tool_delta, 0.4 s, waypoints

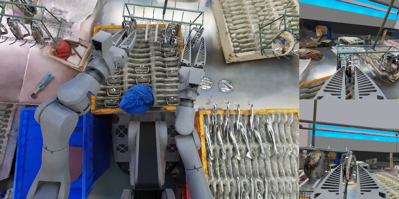R 191 557 346, 16 -10 98, 98 -6 -17, 39. L -66 540 368, 39 36 85, 92 -11 -38, 25. Camera 951, 2 98 19, 100 -2 0

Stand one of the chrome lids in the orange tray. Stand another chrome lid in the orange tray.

R500503501500499500476 L499499500500500500480
